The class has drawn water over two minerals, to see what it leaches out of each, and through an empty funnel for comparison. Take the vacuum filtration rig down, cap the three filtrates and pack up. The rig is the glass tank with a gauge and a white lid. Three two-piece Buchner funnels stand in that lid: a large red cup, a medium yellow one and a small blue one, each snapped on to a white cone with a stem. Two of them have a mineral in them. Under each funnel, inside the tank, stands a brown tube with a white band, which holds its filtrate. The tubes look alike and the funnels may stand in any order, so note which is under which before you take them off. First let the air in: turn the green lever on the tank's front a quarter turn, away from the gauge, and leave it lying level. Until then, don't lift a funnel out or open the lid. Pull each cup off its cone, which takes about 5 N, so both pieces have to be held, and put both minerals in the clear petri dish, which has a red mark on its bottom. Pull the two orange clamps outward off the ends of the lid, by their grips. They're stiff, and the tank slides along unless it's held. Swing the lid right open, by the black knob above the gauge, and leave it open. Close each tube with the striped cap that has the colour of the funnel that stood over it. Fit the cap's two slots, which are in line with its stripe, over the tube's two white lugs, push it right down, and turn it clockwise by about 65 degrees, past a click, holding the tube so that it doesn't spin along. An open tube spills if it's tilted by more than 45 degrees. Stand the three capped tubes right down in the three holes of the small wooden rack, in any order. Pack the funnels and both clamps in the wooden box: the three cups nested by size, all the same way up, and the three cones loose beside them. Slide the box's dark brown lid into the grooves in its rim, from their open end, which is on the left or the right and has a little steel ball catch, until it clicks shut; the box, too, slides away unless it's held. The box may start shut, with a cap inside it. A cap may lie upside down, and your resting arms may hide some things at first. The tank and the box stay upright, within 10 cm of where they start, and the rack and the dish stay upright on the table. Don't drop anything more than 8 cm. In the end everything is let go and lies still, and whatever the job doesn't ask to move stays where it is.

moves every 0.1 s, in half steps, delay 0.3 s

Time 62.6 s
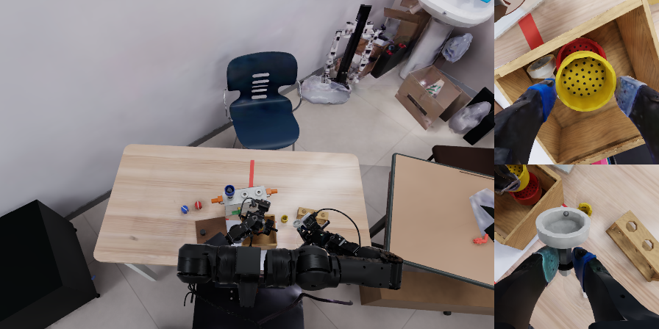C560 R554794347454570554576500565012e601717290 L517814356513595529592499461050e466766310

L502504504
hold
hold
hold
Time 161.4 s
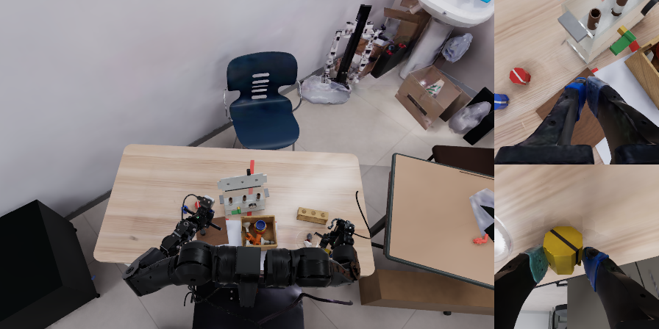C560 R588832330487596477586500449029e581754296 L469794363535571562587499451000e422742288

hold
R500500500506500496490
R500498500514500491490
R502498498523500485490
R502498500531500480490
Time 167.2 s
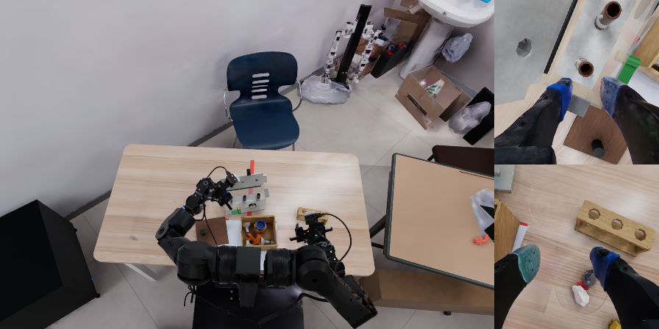C560 R559796355483567572597497525044e585743267 L483800382534591523558499419024e439750322

R490490509498494500500
R488492507496492500500
R489488511496490500500
R492492506498494500500
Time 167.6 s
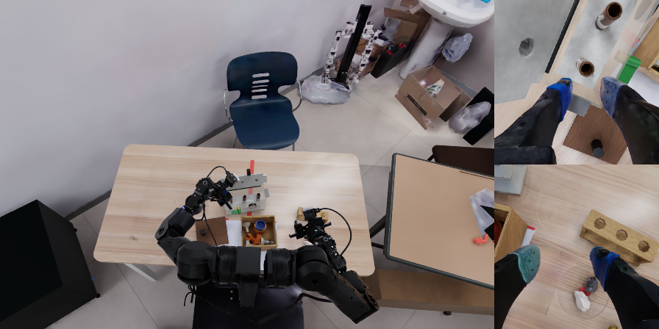C560 R557794357479568570595499530044e586743270 L483800382535591524559499419024e439750322

R496496504
hold
hold
hold
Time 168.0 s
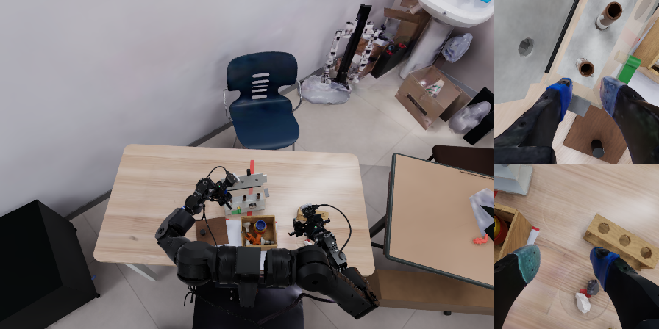C560 R556793358476570568594499534044e587743273 L483800382535591524558499419024e439750322

hold
L502512498
L502524496
L504538496
L504548496
L508534496
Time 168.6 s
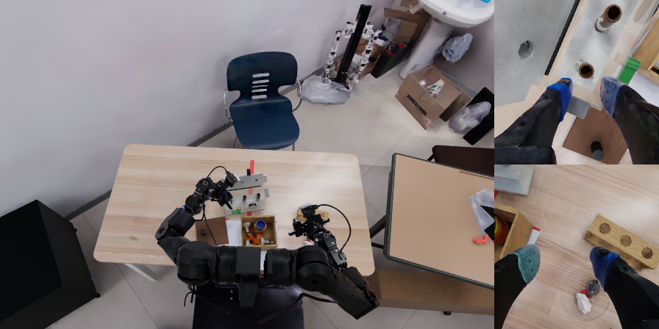C560 R556793358476570567594499534044e587743273 L483800382536590524559499419024e439750322

L504522496
L500520498
L498520498
L494516496498502506500
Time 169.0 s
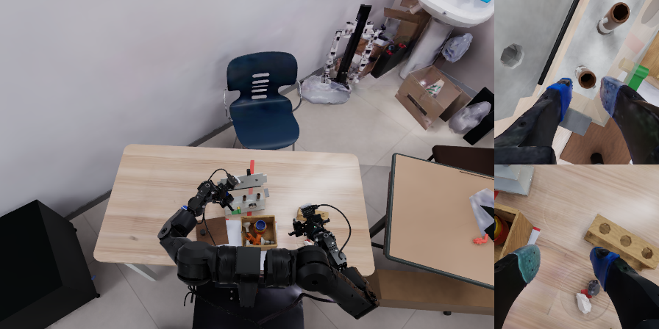C560 R556793358476570567594499534044e587743273 L485806382536590525560498420024e441752322

L492512494498502506482
L492510494498502506482
L494508494500502504491
L494508494500502504491
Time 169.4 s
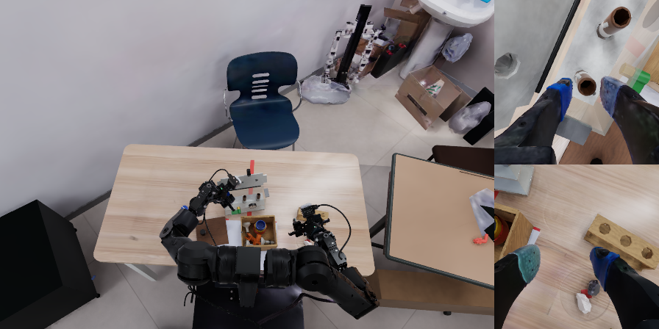C560 R556793358476570567594499534044e587743273 L486807383537590525559498420020e442752323

L496508494498500504491
L496500496
L494494496
L498480496
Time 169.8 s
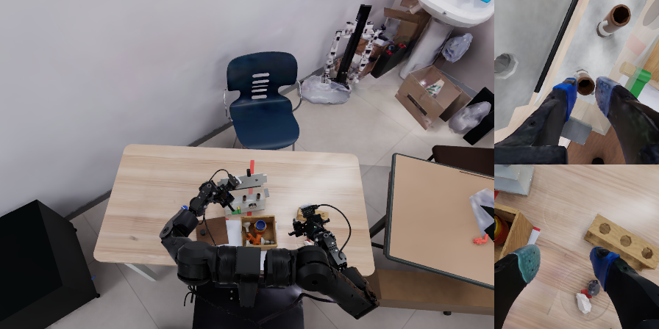C560 R556793358476570567594499534044e587743273 L486807383536590525559499419016e442752323

L502468500e486486507
L502466504e486484507
L504468508
L506478506
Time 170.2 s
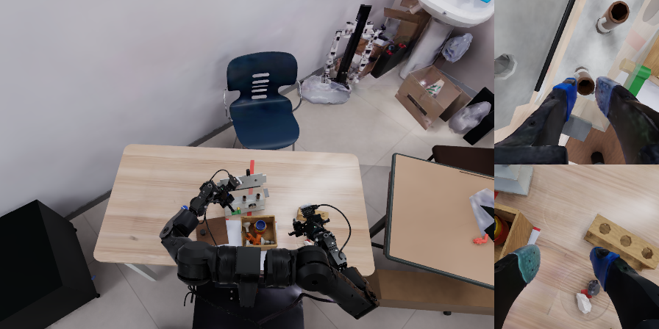C560 R556793358476570567594499534044e587743273 L485806382534591523559499419016e442752323

L506484506
L504488506
L504488506
L506488506
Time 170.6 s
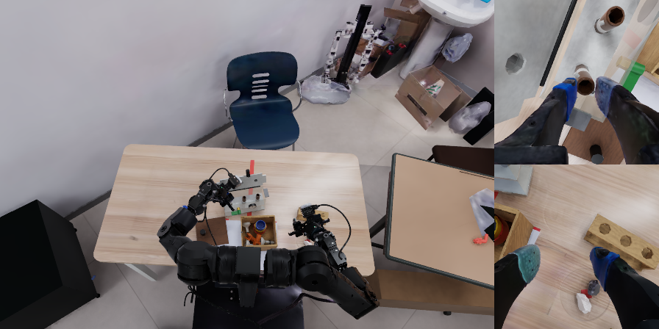C560 R556793358476570567594499534044e587743273 L485804381533592523558499419016e441750324

L506490506
L504494504
L504496502
L504496502
